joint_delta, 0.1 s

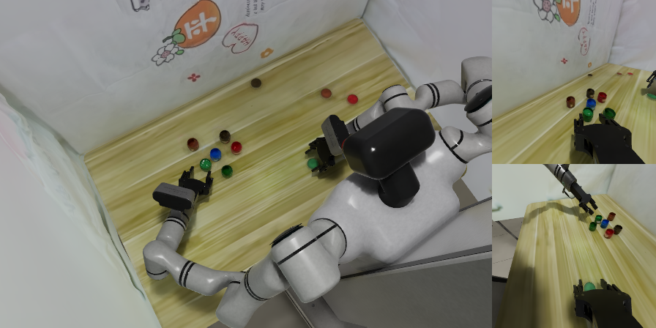R joints 20 95 -140 -121 -141 -65 177, 201 -35 56, 15 48 -86, 95 -30 0, 52. L joints -2 -107 62 62 98 80 -84, 351 261 59, 54 -64 -55, -77 -64 0, 47. Camera 1 344 1247, 24 -17 -96, -57 -82 0

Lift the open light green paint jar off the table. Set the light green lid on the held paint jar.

R496490499497505506494499 L500500500500500500500499
